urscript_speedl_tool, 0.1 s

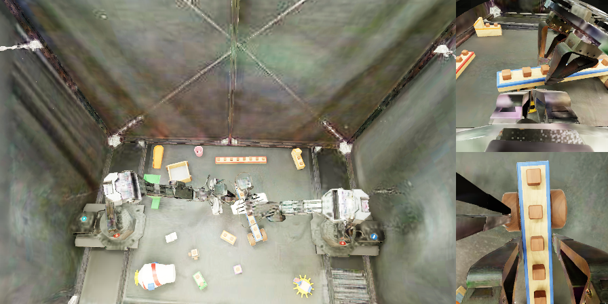R 92 1179 330, -13 91 39, 94 -1 34, 31. L 45 1181 349, 88 47 9, 10 -1 -99, 0. Camera 1244, 1 90 44, 100 -2 0

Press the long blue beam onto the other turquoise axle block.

speedl(in_tool([-0.012, -0.010, 0.005, -0.03, 0.01, 0.00]), a=5) # right
rq_move(255) # right
speedl(in_tool([0.000, 0.000, 0.000, 0.00, 0.00, 0.00]), a=5) # left
rq_move(255) # left
